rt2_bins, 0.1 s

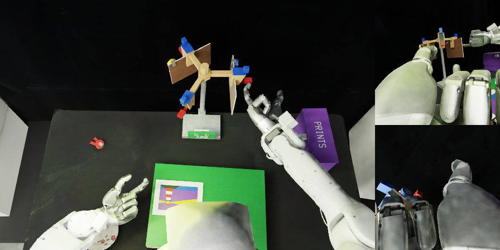R 680 -204 260, 93 -27 24, -26 -96 -5, 92, tips -62 -45 199, -60 -152 199, -22 -77 99, -1 -79 92, 17 -86 81. L 366 213 200, 56 -54 63, 0 -76 -65, 48, tips -50 70 198, -49 127 199, -20 76 100, 0 77 94, 19 84 83. Camera 49 44 1232, 45 1 -90, 2 -100 -1

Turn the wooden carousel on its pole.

0 132 128 128 126 128 129 1 128 128 128 128 128 128 128 128 128 128 128 128 128 128 128 128 128 128 128 128 128 123 128 128 128 128 128 128 128 128 128 128 128 128 128 128 128
